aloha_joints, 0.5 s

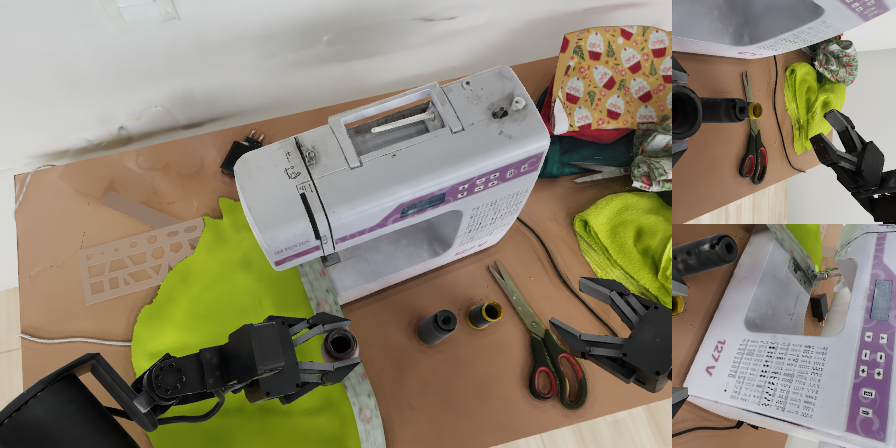R joints 51 -33 -33 -139 -24 22 50, 277 -266 176, 54 68 -50, 79 -62 0, 60. L joints 29 44 -14 -157 12 41 -31, 215 20 186, 27 -84 -47, -95 -31 1, 38. Camera 164 25 808, 31 2 -95, 5 -100 0
[0.505, 0.776, -0.252, -2.732, 0.212, 0.722, -0.547, 0.35, 0.884, -0.580, -0.581, -2.427, -0.414, 0.379, 0.867, 0.56]

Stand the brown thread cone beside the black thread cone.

[0.231, 0.633, -0.635, -2.409, 0.066, 0.611, -0.484, 0.00, 0.884, -0.580, -0.581, -2.427, -0.414, 0.379, 0.867, 0.56]
